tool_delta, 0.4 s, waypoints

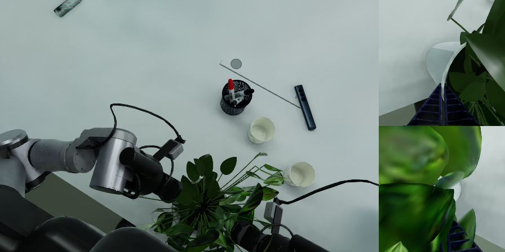R 97 902 -55, -51 77 39, 65 64 -41, 8. L -33 889 26, 44 88 -17, 77 -46 -45, 7. Camera 1032, 0 97 23, 100 0 0

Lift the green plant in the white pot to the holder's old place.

R509479490500500499492 L508501483501500500493
